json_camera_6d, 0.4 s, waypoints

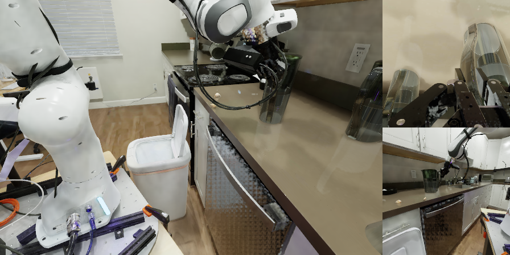R 273 -142 606, 49 63 61, -41 -45 79, 22. Camera 349, 0 -88 -48
{"arm": {"position": [0.273, -0.142, 0.606], "rotation": [-0.768, 0.639, -0.040, -0.414, -0.448, 0.793], "gripper": 0.022}}

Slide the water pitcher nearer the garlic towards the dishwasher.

{"arm": {"position": [0.262, -0.135, 0.595], "rotation": [-0.752, 0.659, -0.030, -0.416, -0.438, 0.797], "gripper": 0.000}}
